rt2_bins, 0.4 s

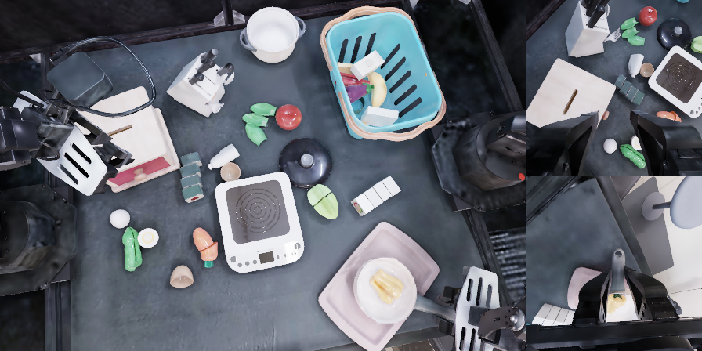R -265 -292 37, -3 1 -100, -88 47 3, 20. L 74 205 232, 25 -35 -90, -78 -63 2, 37. Camera -124 20 702, 24 -5 -97, -17 -99 1

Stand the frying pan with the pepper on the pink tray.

0 128 128 128 128 128 128 82 128 128 128 128 128 128 103
